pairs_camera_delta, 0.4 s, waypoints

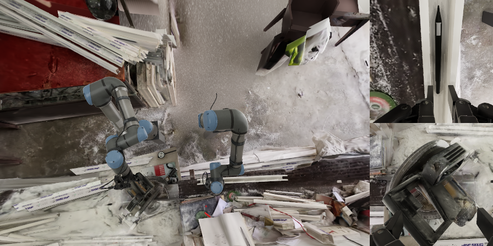R -317 365 1148, 7 65 76, -99 14 -2, 88. L 281 457 1502, 26 15 95, -4 -98 17, 19. Camera 1638, 0 -18 -98

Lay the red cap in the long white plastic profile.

L: position x=-14 y=+4 z=-76 rotation rx=+0.0 ry=+0.0 rz=+0.0 grip=-1
